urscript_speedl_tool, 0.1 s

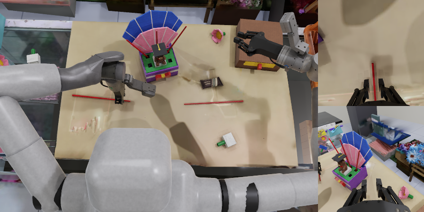R 253 783 484, -81 23 54, 57 9 82, 19. L -150 1006 357, 0 100 0, -12 0 -99, 20. Camera 1040, -1 95 31, 100 1 0

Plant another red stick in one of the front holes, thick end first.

speedl(in_tool([0.000, 0.000, 0.000, 0.00, 0.00, 0.00]), a=5) # right
rq_move(186) # right
speedl(in_tool([0.001, 0.001, 0.045, 0.00, 0.00, 0.00]), a=5) # left
rq_move(185) # left
